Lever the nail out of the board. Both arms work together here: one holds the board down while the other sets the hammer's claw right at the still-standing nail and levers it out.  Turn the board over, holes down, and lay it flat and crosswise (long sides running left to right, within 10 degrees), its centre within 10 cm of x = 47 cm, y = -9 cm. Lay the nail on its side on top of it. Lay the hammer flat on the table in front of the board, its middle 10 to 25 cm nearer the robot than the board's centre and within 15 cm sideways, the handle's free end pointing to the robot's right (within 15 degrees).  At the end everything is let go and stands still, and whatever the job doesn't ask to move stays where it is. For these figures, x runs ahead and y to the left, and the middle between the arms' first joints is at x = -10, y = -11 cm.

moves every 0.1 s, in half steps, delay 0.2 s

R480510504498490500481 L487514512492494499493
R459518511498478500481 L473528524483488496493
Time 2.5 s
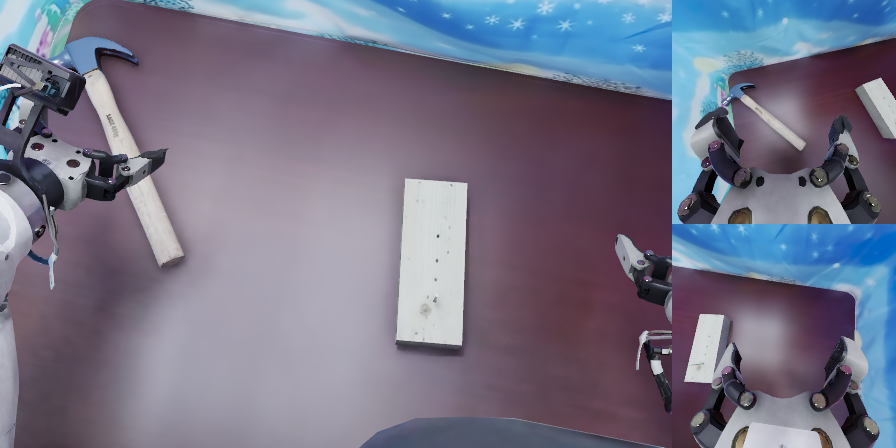C574 R586704311504559581600497497121e584701190 L441699339535563570591493460121e424696219

R446524517498472498472 L464536537479484495488
R440528518496470499481 L461538543477482495491
R451522514496476499490 L472528536483486496495
R453520514498476498482 L475526539486486498489e479484545
R444524517498470498483 L472534548480480499489e479480557
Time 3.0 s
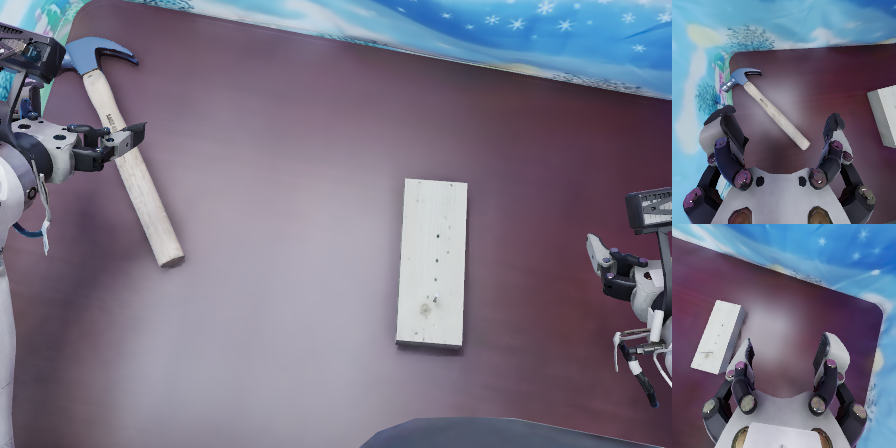C574 R575710314488561578598497517087e586701192 L434707346529572563595485473107e424695228

R455522514498476498490 L477526541484484498493
R453520514498476500482 L486524546488482500488
R441526515496470500483 L483532555486476502489
R455520514498476498490 L494524545488482500493e500482548
R456518516498476498482 L497526543492482501490e503482542
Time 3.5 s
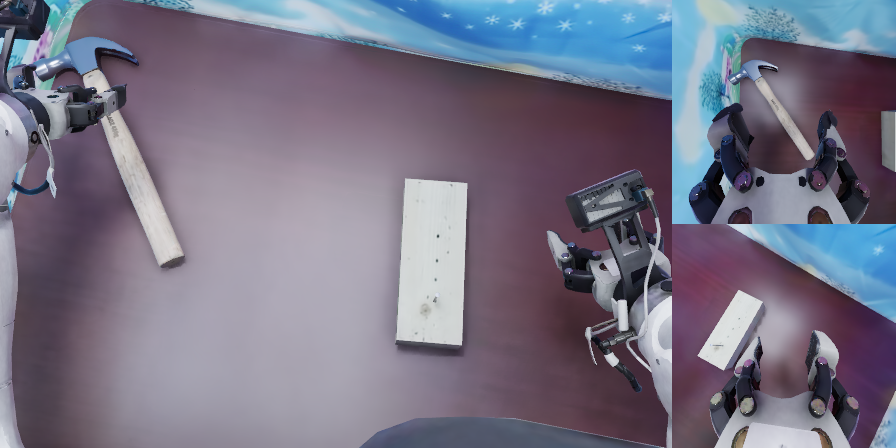C574 R562716317470563572591497541060e589701198 L427715357519580556598481493090e422691241

R442524517496470499483 L488538546491474505491
R454520516498478498490 L496534535492480503494
R452520516498478500482 L498536531493480505492
R439526516496470500483 L488548532491474507493
R453518514498476500490 L499540524492482503495
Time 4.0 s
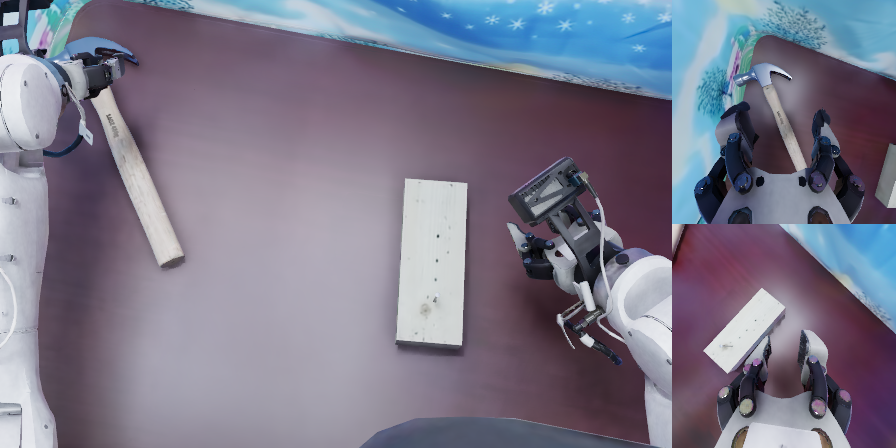C574 R550721321456565561580498560035e590700208 L423724367506585552598484514077e426687252

R458516515498478500484 L495540521494482503494
R453520514498476498485 L486544520493478505494
R453518514498478498492 L492546515491482505500
R471510510498486500500 L496528513496488502500
R477506509498490500494 L497522508496490502500
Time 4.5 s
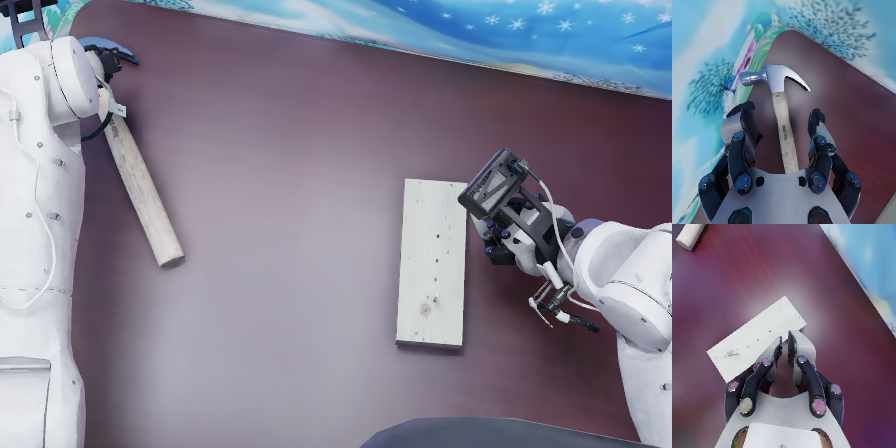C574 R537727323443567548564499577007e588698218 L420735373492588546593491534067e432684260

R477508509500488500494e511486527 L493522507496490502500
R477506507500488500500e515486526 L497520508496492502500
R489508505500492498500 L497516504496494502500
R489506505500494500500 L499514504498496500500
R488506503498494500500 L497512504498494500500
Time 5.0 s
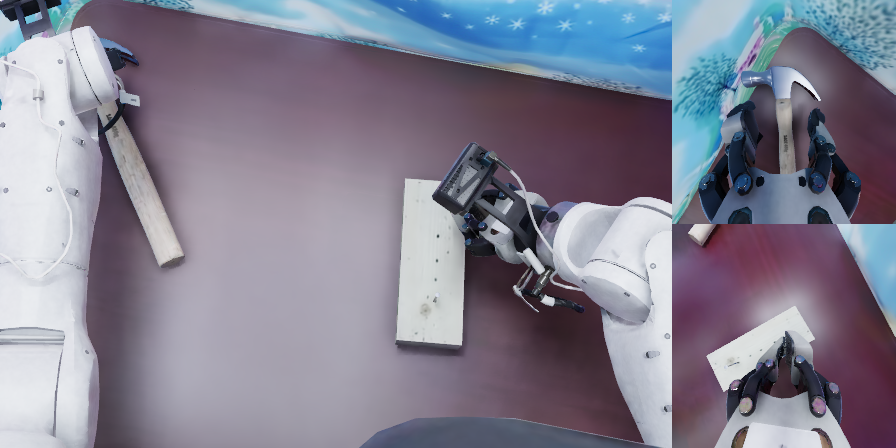C574 R531730325439568541556500583000e589696225 L418741375486590542590494543066e435680265

R486504504500494500500e512486519 L497512504498494500500
R486502504500494500500e517484520 L497512506498494502500
R494506503500494498500 L498510502
R498502502 L502504502
hold
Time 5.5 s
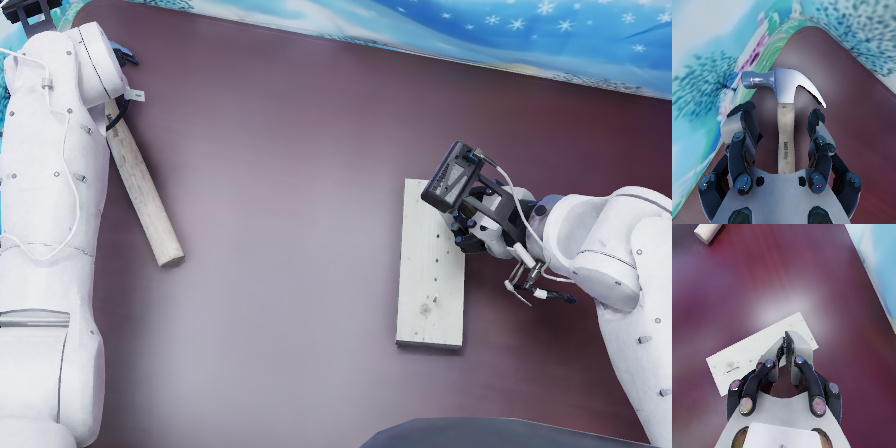C574 R528731326436568537551501586000e590694228 L416745376483590540588496547066e436678268

hold
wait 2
R500510502 L502506502500500500490
R500520502 L502512504500500500490
R498532500 L502508502500500498494
R494534499
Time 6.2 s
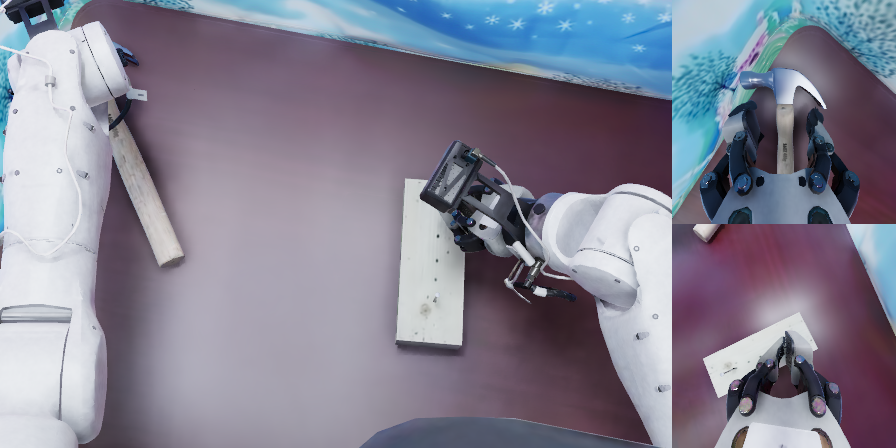C574 R528732326436568537551500586000e590693229 L416746376482590540588496547060e437677269

R496526499e511492507
R498522496e517490506
R504522500
R502516500
R502512498
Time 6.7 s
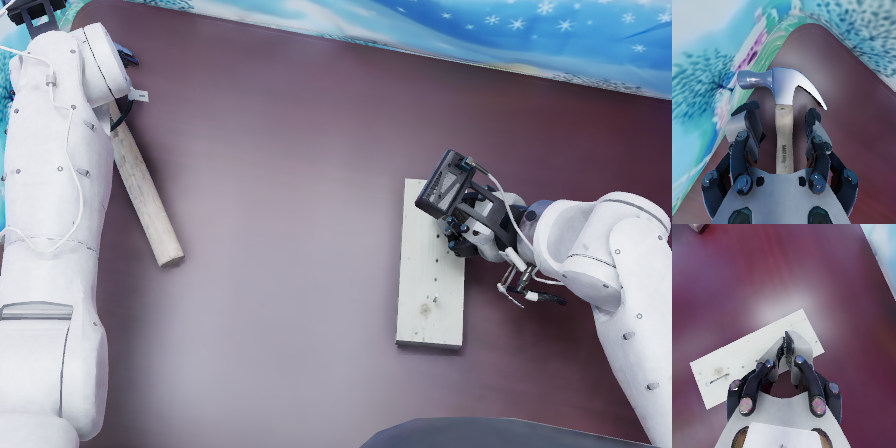C574 R527739326436567537550501586000e591692230 L417746376483590540588496547057e437677269

R502514498
R501518496e511494505
R503522494e513492504
R507526491
R507530489496500497500
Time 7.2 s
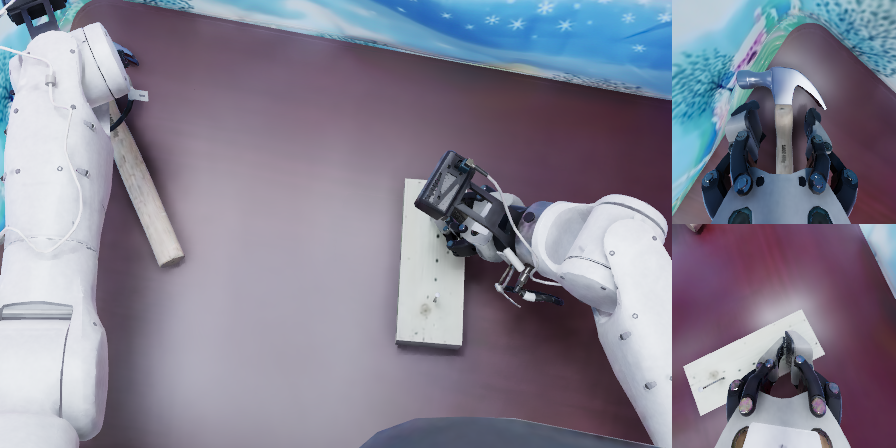C574 R527739327435566538550500586000e592692230 L417746376483590540588496547057e437677269

R509530489495502495500
R508530487495502495500
R508530487495500495500
R508530487493500495500
R508530485493500495500
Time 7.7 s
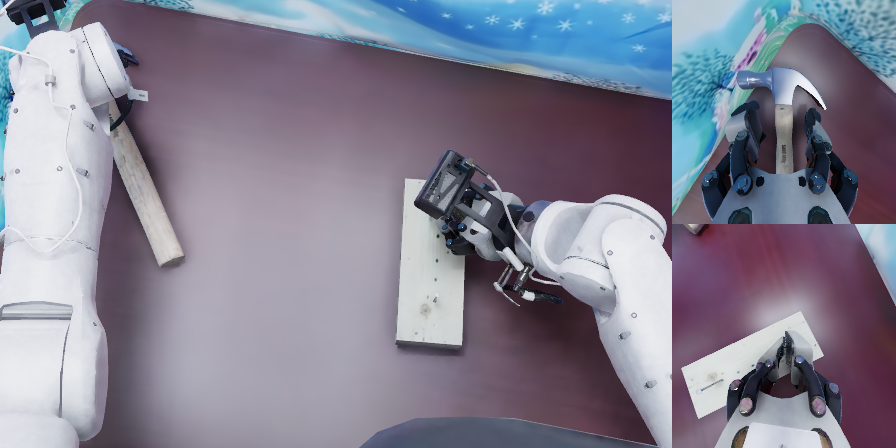C574 R527739328435565539551499586000e593691231 L417746376483590540588496547057e437677269

R510530485495500495500
R510530485495500495500
R510530485493500495500
R510530485493500495500 L500512500500500500493
R510530485493502495500 L502522498500500500493
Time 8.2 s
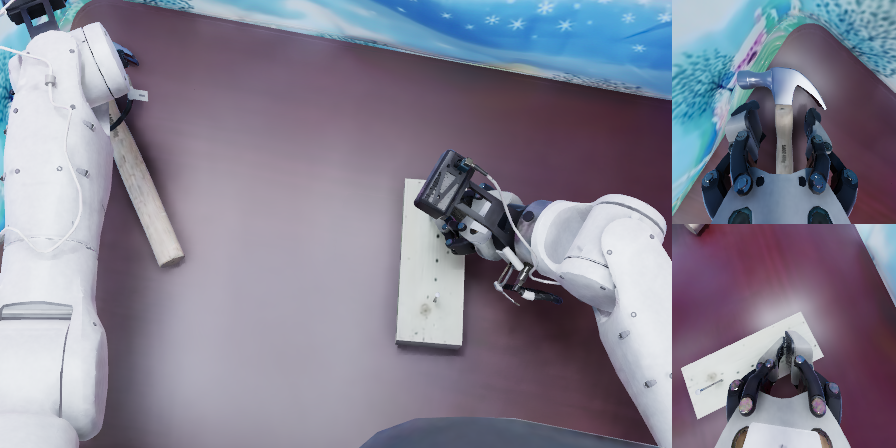C574 R527739328434565539550499586000e593691231 L417746376483590540588496547057e437677269

R510530485493500495500 L501524496498500500495
R510530485495500495500 L505520495
R510530485495500495500 L504516498
R510530485493500495500 L504518498
R510530485493500495500 L504518498
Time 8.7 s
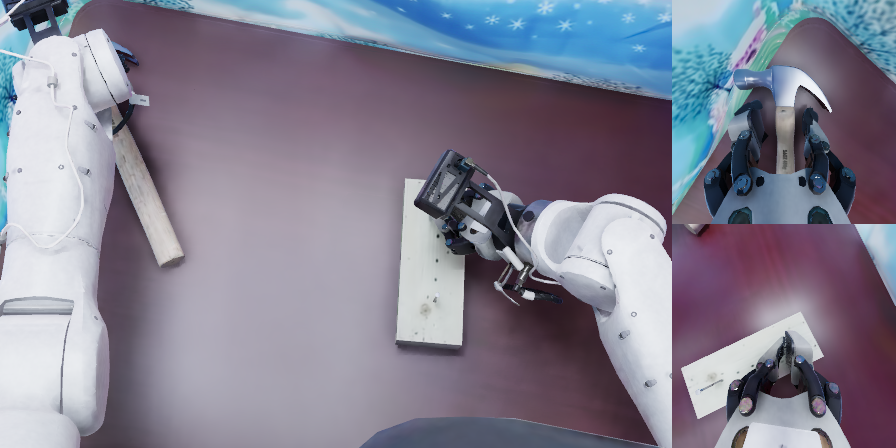C574 R527739328434565538550500586000e593691231 L416750376483590540588496547050e438676270

R510530485493500495500 L506518497
R510530485493500493500 L506518497
R510530485495500493500 L504512498
R510530485495500495500 L504506500500500500460
R510530485493502495500 L504504500500500500460
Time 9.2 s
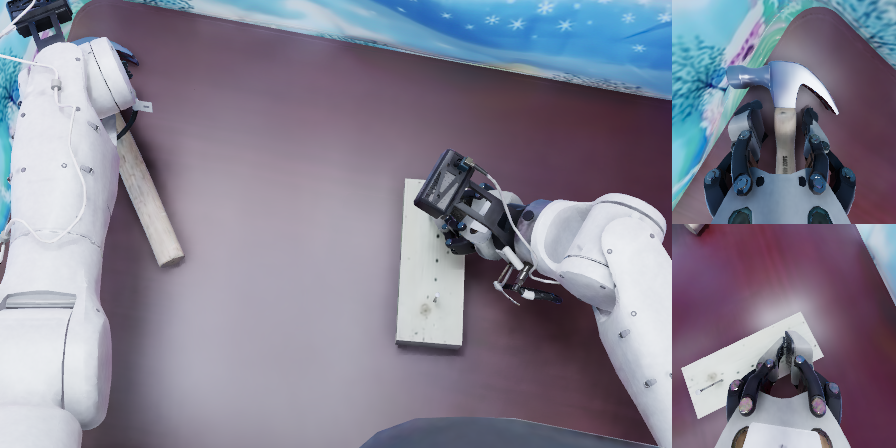C574 R527739328435565538550500586000e593691231 L417753376483590540588496547050e438675271

R510530485493502495500 L504504498500500500463
R510530485495500495500 L504504498500500500470
R510530485495500495500 L504504498498500500470
R510530485493500495500 L504504498498500500470
R510530485493500495500 L502504498
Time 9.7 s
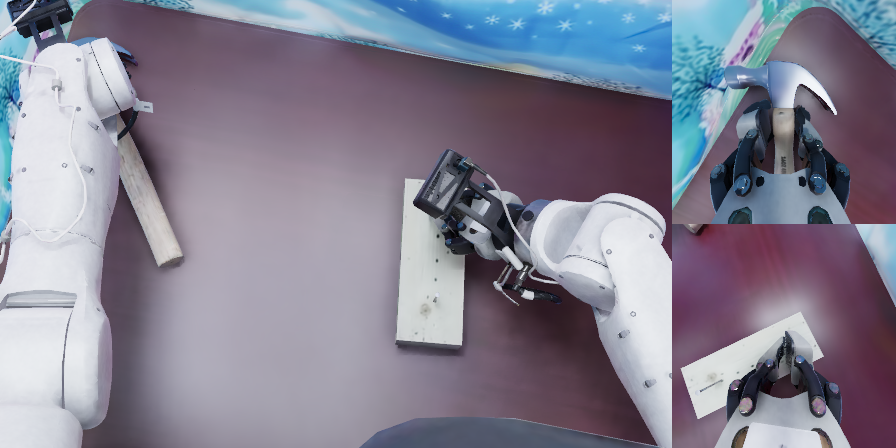C574 R527739328435565538550499586000e593691231 L417753376483590540588496547031e438674271

R510530485493500495500 L502504498
R510530485493500495500 L502504498
R510530485495500495500 L502504498
R510530485495500495500 L502504498
R510530485493502495500 L502504498
R510530485493502495500 L502504498
R510530485493500495500 L502504498
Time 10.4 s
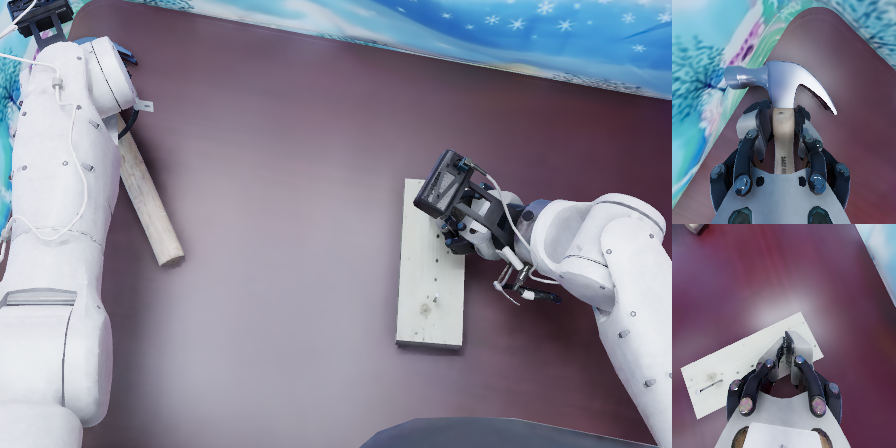C574 R527739328435565538550499586000e593691231 L417753376483590540588496548031e438675271

R510530485495500495500 L524490483497506492490
R510530485495500495500 L546476466496510484490
R510530485493500495500 L556468463498512480490
R510530485493500495500 L551460469498512482472
R510530485493500495500 L547456474500512484472
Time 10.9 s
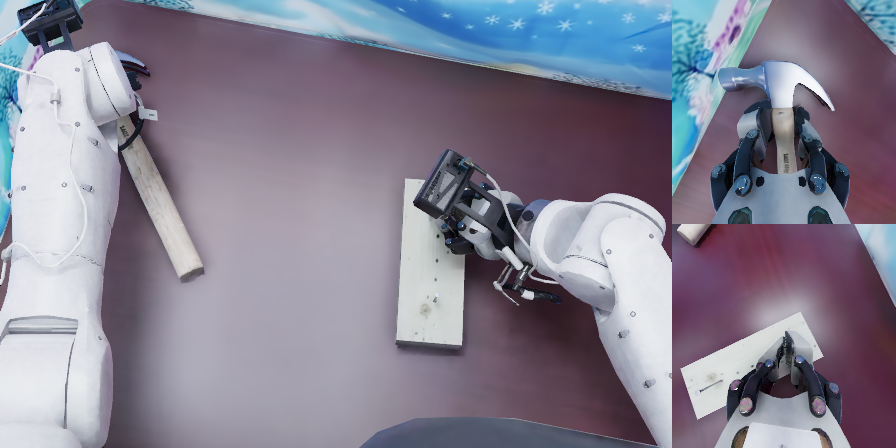C574 R527739328435565539550499586000e593691231 L423752371492593537589491544029e438680266

R510530485493500495500 L529466488503508490472
R510530485493500495500 L530470484499508488490
R510530485495500495500 L543466474496508480490
R510530485495500495500 L547462474498508480490
R510530485493502495500 L545462470495508478490
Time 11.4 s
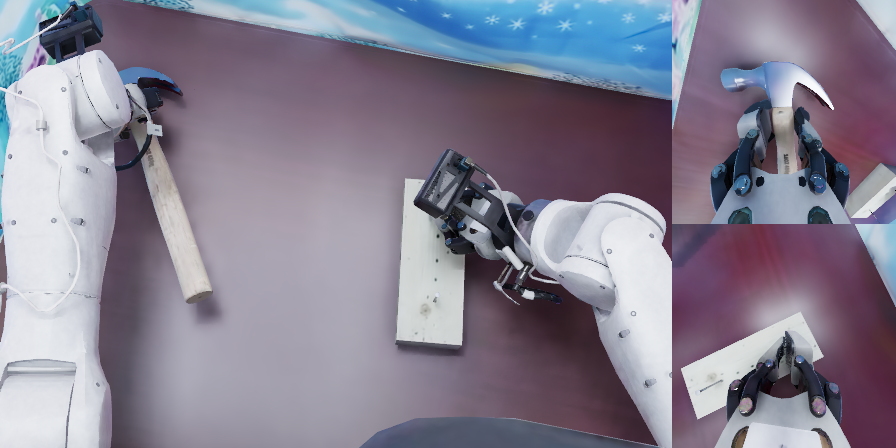C574 R527739328435565538550500586000e593691231 L435746362509594532591479537029e437686258

R510530485493502495500 L548464466493510477490
R510530485493500495500 L541466473494508481490
R510530485495500495500 L541468471491506479490e483500494
R510530485495500495500 L546466466489506473490e477500495
R510530485493500495500 L527476474492504483490
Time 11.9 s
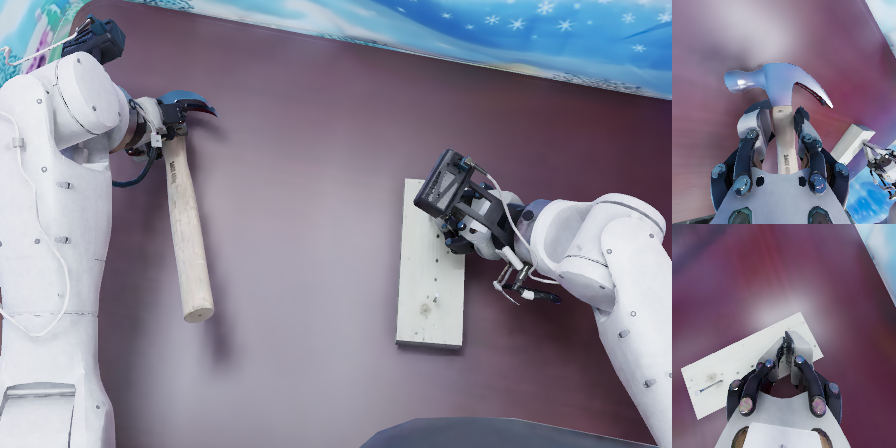C574 R527739328435565539550500586000e593691231 L449740352531592523587463532029e436688254

R510530485493500495500 L529476472490502481490
R510530485493500495500 L539470461485502474490
R510530485493500495500 L519482473490504487490
R510530485493500495500 L517486472488502487490
R510530485493500495500 L535474459481502474490e447480499
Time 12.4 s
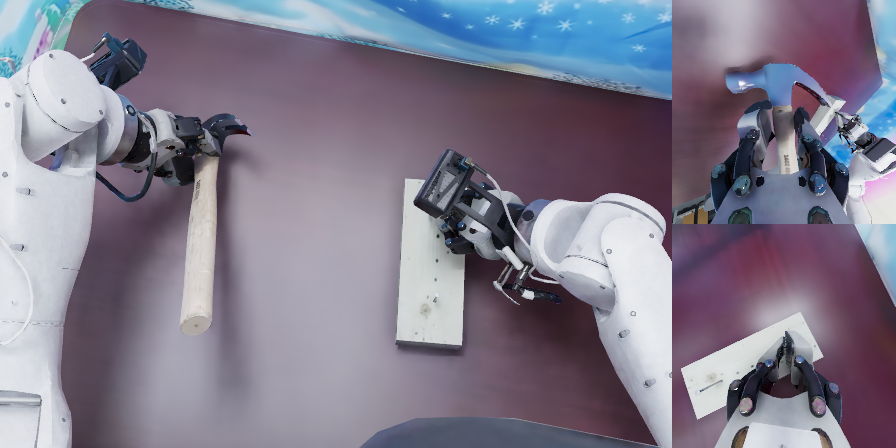C574 R527739328434565538550500586000e593691231 L459735343551585510578449535028e427687253

R510530485495500495500 L534476453477502475490e447478499
R510530485495500495500 L527482454477498477490
R510530485493502495500 L527482454475498475490
R510530485493502495500 L527480454474498473490e469486496
R510530485493500495500 L523482457473496477490
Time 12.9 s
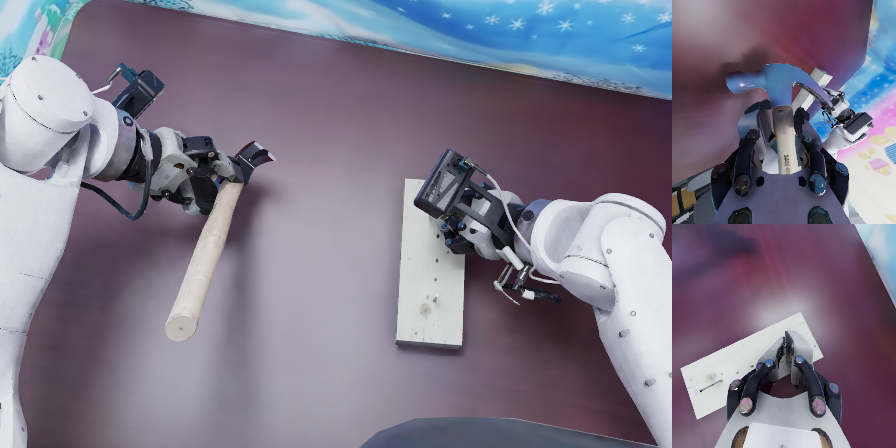C574 R527739328434565538550499586000e593691231 L469730331569572495565440546028e418684251

R510530483495500495500 L521486455471496479490
R510530485495500495500 L525484455471496475490
R510530485493500495500 L523486455471494477490
R510530485493500495500 L523486455469494480490
R510530485493500495500 L523486455469494480490
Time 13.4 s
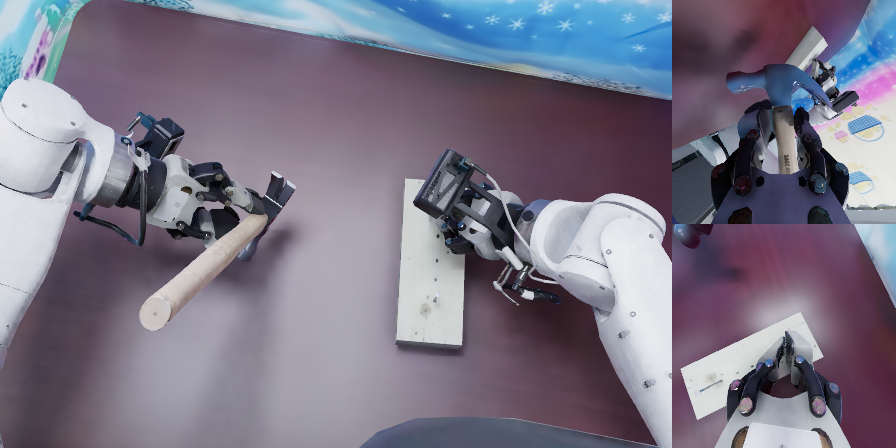C574 R527739328435565539550499586000e593691231 L477727319584551482549441564028e413683249

R510530485493500495500 L523488457469492480490
R510530485493500495500 L525490455468492482490
R510530485493500495500 L531486456468492484490e493506475
R510530485493500495500 L533486458468492486490e493506475
R510530485495500495500 L533494456468492490490
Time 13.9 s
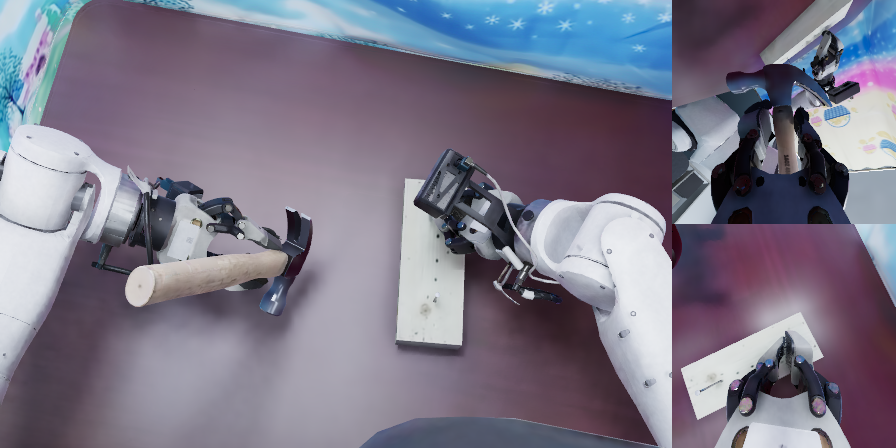C574 R527739328434565539550500586000e593691231 L483725306593530477535456583028e411685243

R510530485495500495500 L535494459469490492490
R510530485493502495500 L541492461469492494490
R510530485493502495500 L539500457466494500490e446454517
R510530483493500495500 L547506456466494504490e460460519
R510530483495500495500 L553504457467494508490
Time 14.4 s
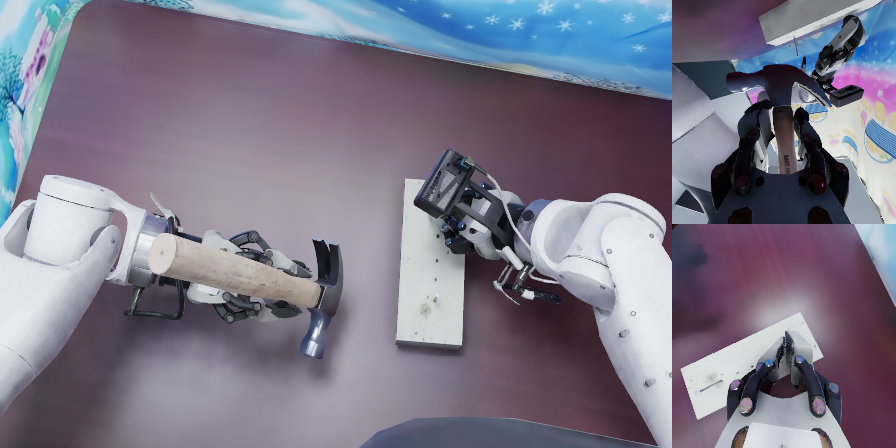C574 R527739328434565539550500586000e593691231 L493724297597516480523480595028e406682240

R510530485495500495500 L558504461469496512490
R510530485493500495500 L564500466469496512490
R510530485493500495500 L540494481485498506490
R510530485493500495500 L544494484487498508490
R510530485493500495500 L559502487478492517490e510492529
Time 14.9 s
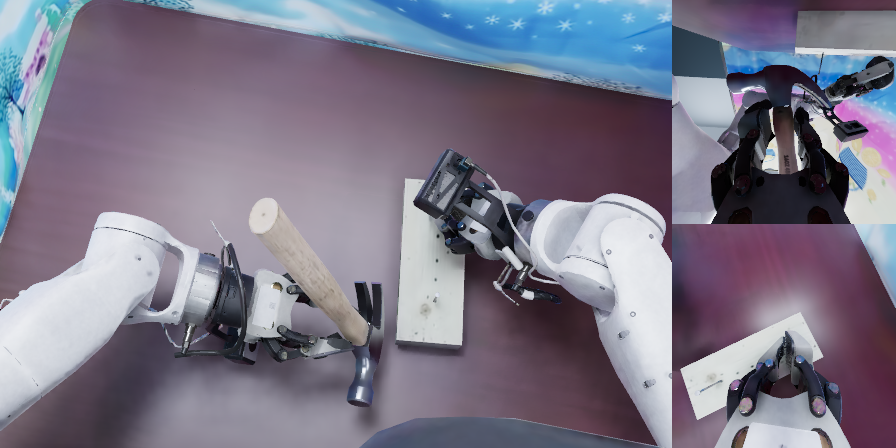C574 R527739328435565539550499586000e593691231 L506728287596521482516511598028e402678243

R510530485493500495500 L550492484485498508490e502484536
R510530485493500495500 L541496489489502511490
R510530485493500495500 L542506499488496516490
R510530485493500495500 L550496494489498511490
R510530485493500495500 L536492496493500505490e514492531
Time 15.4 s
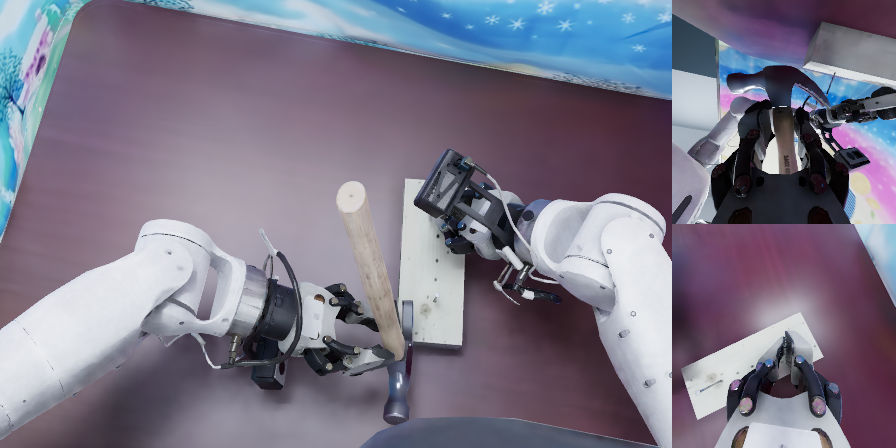C574 R527739328434565539550500586000e593691231 L516731283593532483508528596028e404677248

R510530485493500493500 L528492499495500505490e510488531
R510530485495500493500 L524496501495500507490
R510530485495500495500 L524496501495500505490
R510530485493502495500 L522492501496500502490
R510530485493502495500 L517494504496498502490
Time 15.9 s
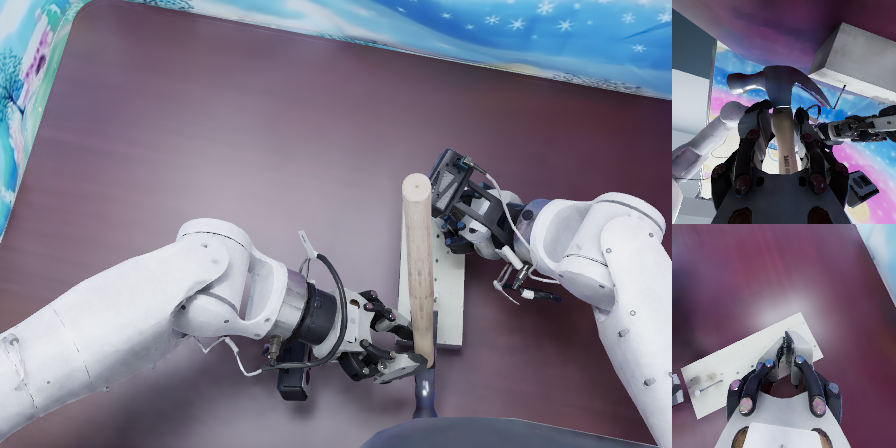C574 R526739328435565538550499587000e593691231 L523732281590538481505536593028e408677253

R510530483495500495500 L516494502496498502490
R510530483495500495500 L518494502496500502490
R510530485493500495500 L518494502496500502490
R510530485493500495500 L513492504e504492516
R510530485493500495500 L507492505e500490512
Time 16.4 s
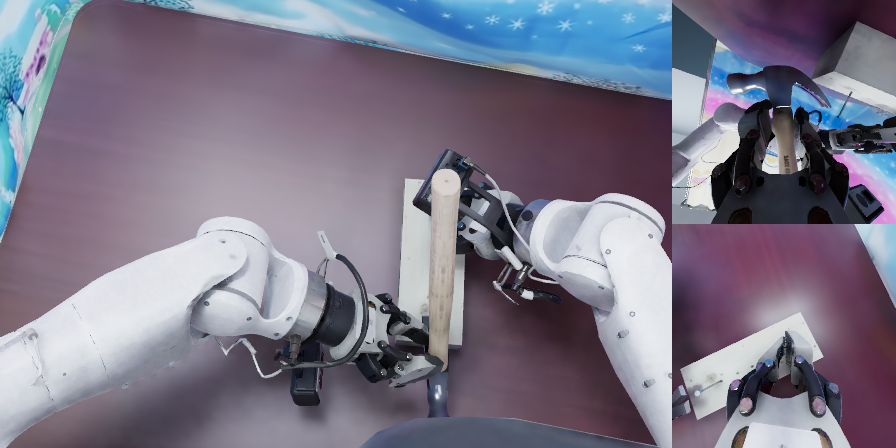C574 R526739328435565539550499586000e593691231 L527733281589542480502540592028e411677255

R510530483493500495500 L503490506
R510530483493500495500 L501490506
R510530485493500495500 L503490506
R510530485493500495500 L505490505
R510530485493500495500 L502492504
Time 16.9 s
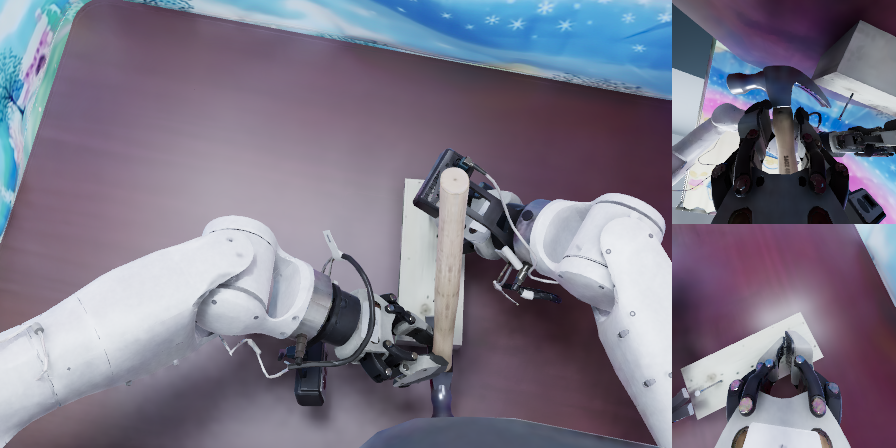C574 R526739328435565539550499586000e593691231 L528734281588542480502540592028e412677257

R510530485493500495500 L502494500
R510530485495500495500 L502496500
R510530485495500495500
R510530485493500495500
R510530485493502495500
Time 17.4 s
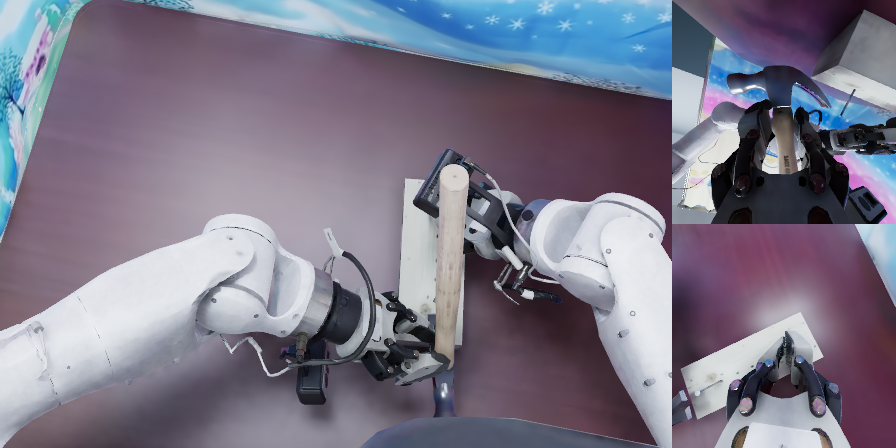C574 R526739328435565538550499586000e593691231 L528733281589542480502540592028e412676257

R510530485493502495500 L485500496505504509490
R510530483493500495500 L470500490508506519490
R510530483495500495500 L460502487512510529490
R510530485495500495500 L454502484512512535490
R510530485493500495500 L454500490512512535490
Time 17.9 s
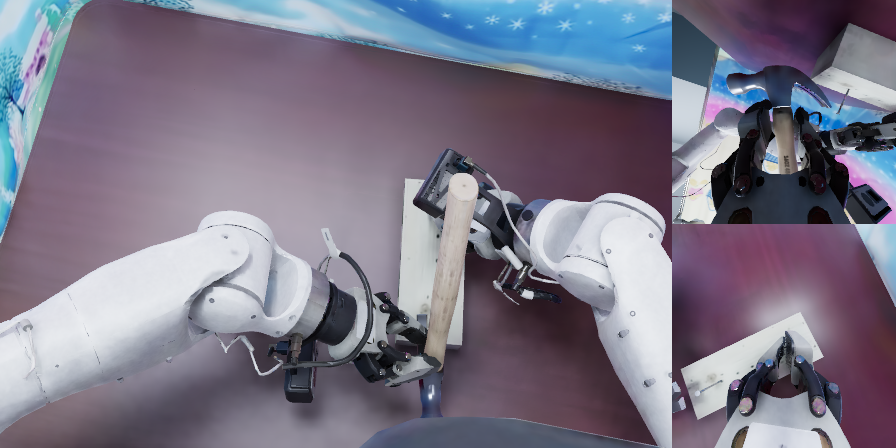C574 R526739328435565539550499586000e593691231 L524733280584551479501536593028e409674258

R510530485493500495500 L455502492514514534490
R510530485493500495500 L457506497514514534490
R510530485493500495500 L456506500514514534490
R510530485493500495500 L454508504514514534490
R510530485493500495500 L456508503514514534490
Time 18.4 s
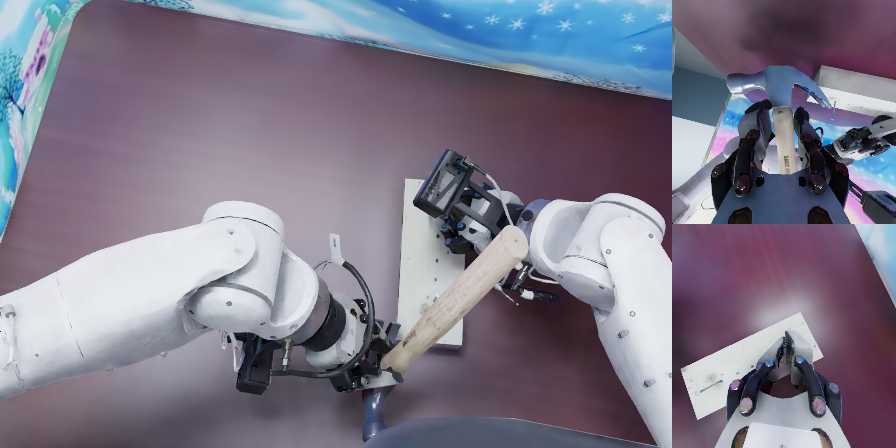C574 R526739328435565539550499586000e593691231 L511734278560577478503526597028e408667263

R510530485493500495500 L453510508515516536490
R510530485493500495500 L451510510514516534490
R510530485493500495500 L447514515514514534490
R510530485495500495500 L445516515514516534490
R510530485495500495500 L444518517514516534490
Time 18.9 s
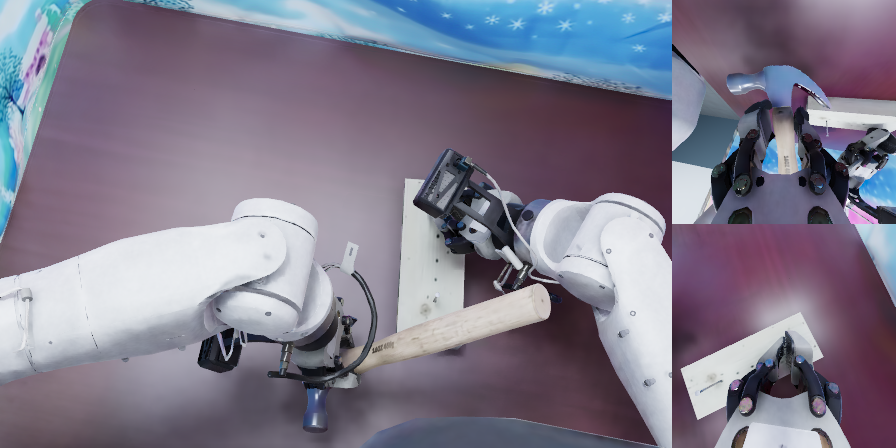C574 R526739328435565538550500586000e593691231 L498735280530594482510515598028e411663269

R510530485493502495500 L442520521517516536490e522466533
R510530485493502495500 L440522522517514536490e525462535
R510530483493500495500 L436522524517514538490
R510530483495500495500 L436524522517514538490
R510530485495500495500 L441526515517514536490
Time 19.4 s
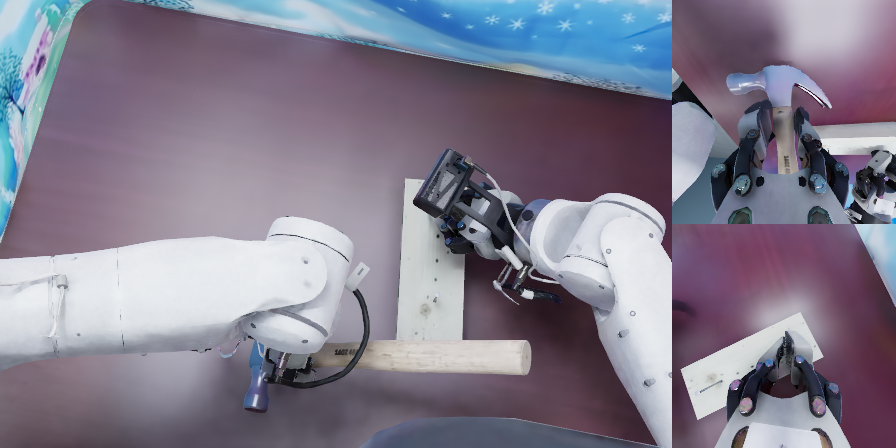C574 R526739328435565539550500586000e593691231 L484739284499600493521507597028e417657276

R510530483493500495500 L441528515517514536490e549456540
R510530483493500495500 L444526519517514536490e557456539
R510530485493500495500 L460514519513508525490
R510530485493500495500 L468514514511506521490
R510530485493500495500 L468516514511506521490e538488513
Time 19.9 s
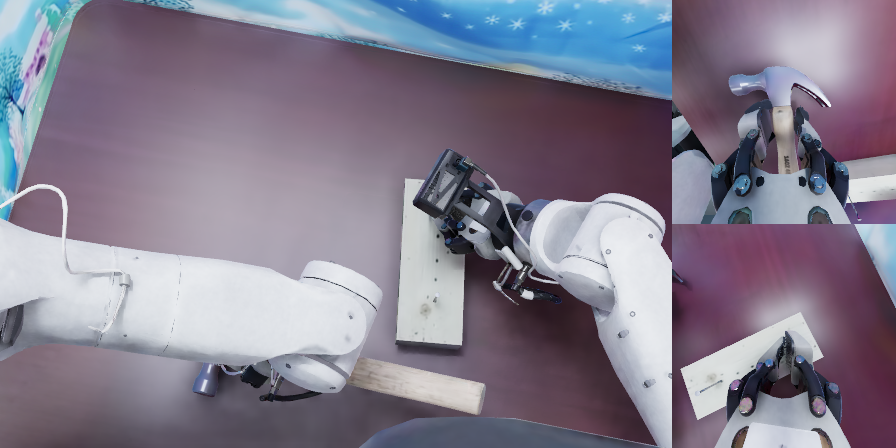C574 R526739328435565539550499586000e593691231 L472745287471595507532503595028e427651283

R510530485493500495500 L469516512508504519490e540484513
R510530485493500495500 L471514514508504517475
R510530485493500495500 L477510511508504513476
R510530485493500495500 L481512506507502509485e529486508
R510530485495500495500 L482514504505500509500e536480512
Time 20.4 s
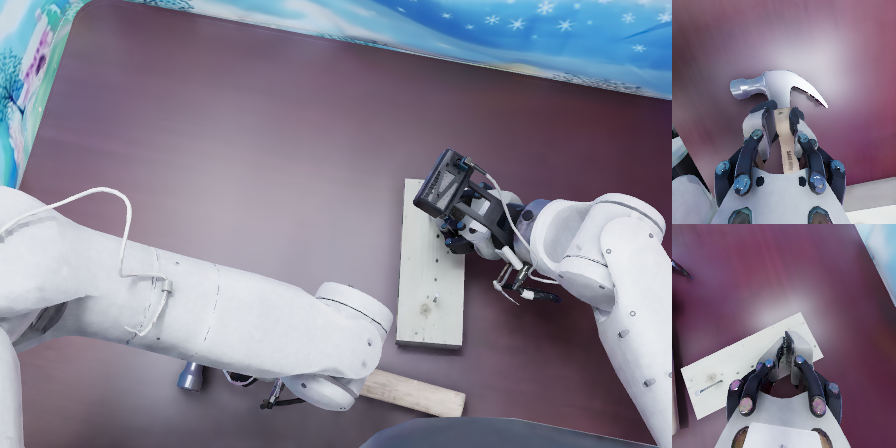C574 R526739328435565538550500586000e593691231 L468748289459590514537502593008e435649285

R510530485495500495500 L481516506505502509500
R510530485493502495500 L479522507505500507500
R510530485493502495500 L500500500500500500500
R510530483493500495500
R510530483495500495500 L496500500
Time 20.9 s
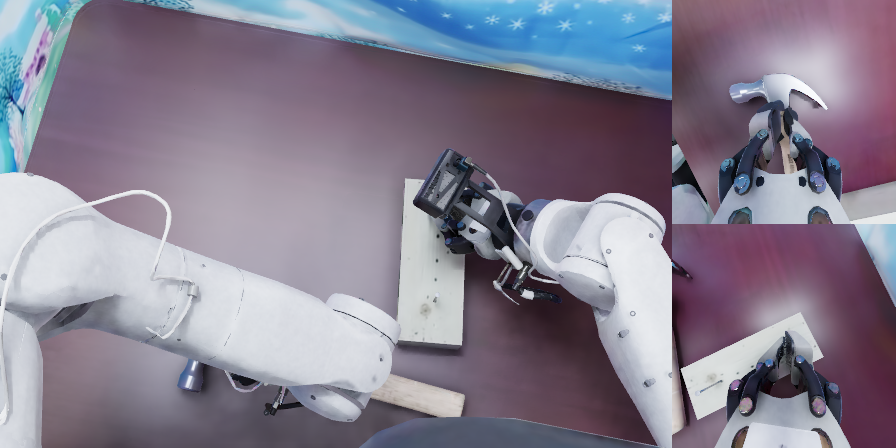C574 R526739328435565539550500586000e593691231 L467748289456588517539502592000e441646287

R510530485495500495500 L492500503
R510530485493500495500 L493500505
R510530485493500495500 L493500505
R510530485493500495500 L493496505504492501540
R510530485493500495500 L492492503506484499540
R510530485493500495500 L498496500506484497540e513476506
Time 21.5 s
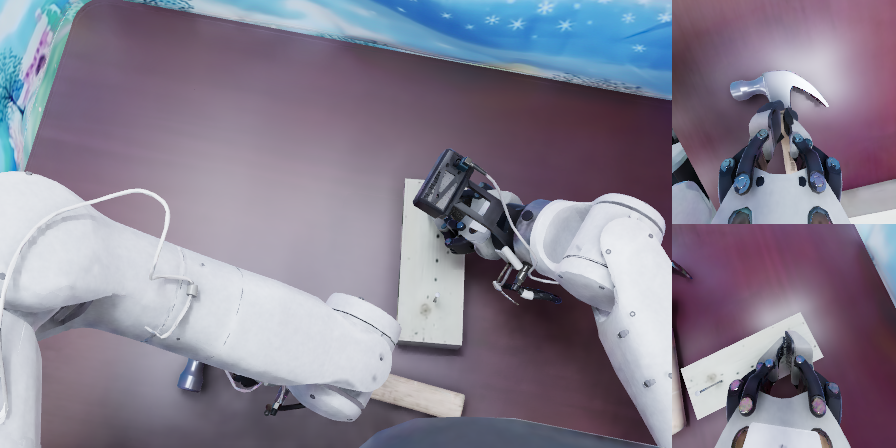C574 R526739328435565539550499586000e593691231 L468748288456589516538502593005e441645287

R510530485493500495500 L500500500504486498520e521472509
R510530485493500495500 L501502506506486499507
R510530485493500495500 L500506504508482497500
R510530485493500495500 L500516500504488498500
R510530485495500495500 L498524498e520498501
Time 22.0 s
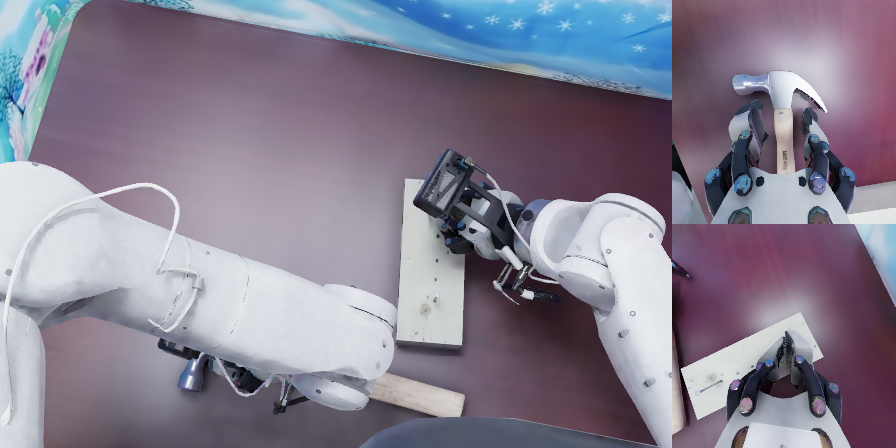C574 R526739328435565538550500586000e593691231 L468747288457589514524497597049e443642288

R510530485495500495500 L496524499e527496503
R510530485493502495500 L495510507
R510530485493502495500 L495510505
R510530483493500495500 L498512502
R510530483495500495500 L498516500
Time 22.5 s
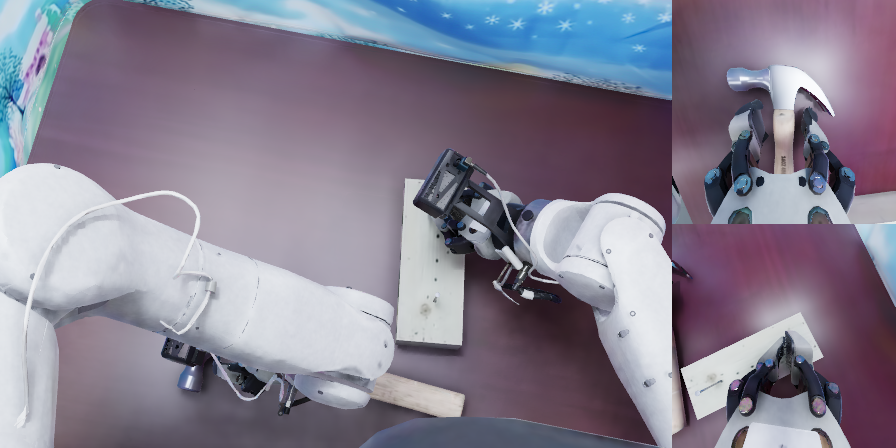C574 R526739328435565539550500586000e593691231 L468752287457590512520496598049e445643288

R510530485495500495500 L496514500
R510530485493500495500 L496512500
R510530485493500495500 L496512500e512502500
R512530484493500495500 L498510500502498502460e512498500
R512530484493500495500 L496508500502498500460
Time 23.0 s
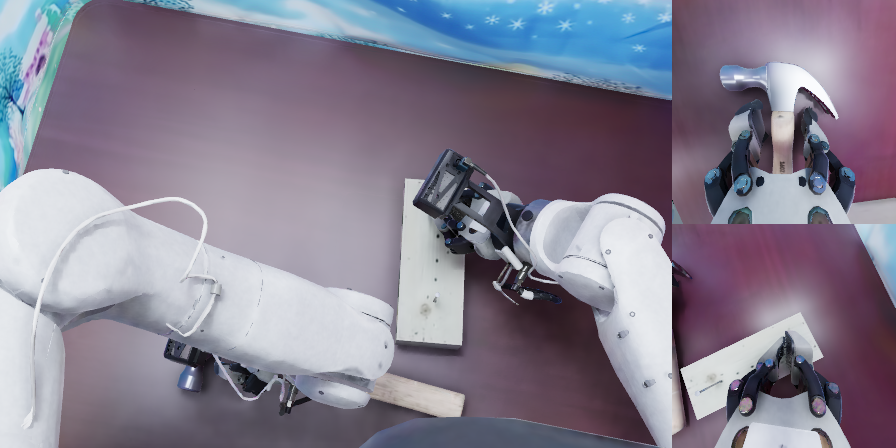C574 R526739328435565539550499586000e593691231 L468754288457590512520496598049e446644288

R510530485493500495500 L495504505504498500464
R510530485493500495500 L494502503502500500469
R510530485493500495500 L494502503502500500469
R510530485493500495500 L494502503502500502469
R510530485493500495500 L494502501
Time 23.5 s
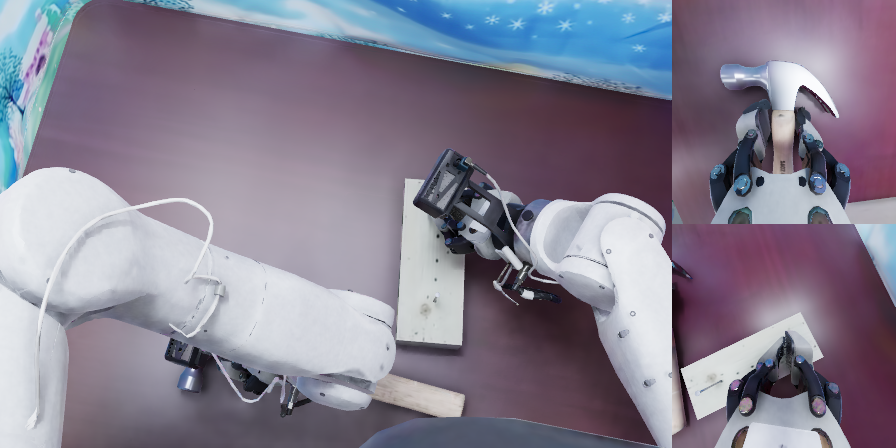C574 R526739328435565539550500586000e593691231 L469754287457590512520496598032e447644288

R510530485493500495500 L494502503
R510530485495500495500 L494502503
R510530485495500495500 L494502503
R510530485493502495500 L494502503
R512530484493502495500 L494502503
R510530483493500495500 L494502503
R510530483495500495500 L494502503
R512530484495500495500 L514484498497496492490
